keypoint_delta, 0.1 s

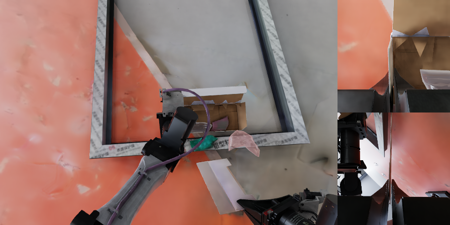R 180 612 15, -46 68 57, 11 68 -72, 2. L 12 739 266, 0 64 77, 100 -5 4, 2. Camera 810, 0 93 38, 100 0 0

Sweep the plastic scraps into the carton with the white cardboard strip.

R498496508497499496496494503 L506519500487504498496503497
